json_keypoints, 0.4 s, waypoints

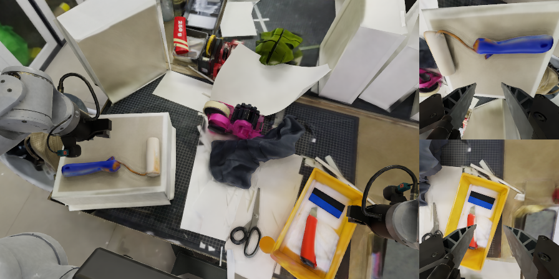R 310 -353 155, 18 0 -98, 3 -100 0, 49. L 304 337 189, 24 -2 -97, -37 92 -11, 47. Camera 103 -37 787, 42 14 -90, 32 -95 0
{"right": {"points": [288.3, -353.3, 273.1, 309.2, -318.4, 155.0, 311.2, -387.8, 155.2]}, "left": {"points": [274.5, 339.2, 305.7, 291.5, 367.5, 185.6, 316.0, 306.0, 193.1]}}

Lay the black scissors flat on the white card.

{"right": {"points": [296.5, -374.6, 283.1, 312.1, -339.0, 164.3, 316.2, -409.1, 164.6]}, "left": {"points": [273.3, 256.8, 309.5, 288.9, 284.1, 189.2, 309.2, 222.1, 195.6]}}
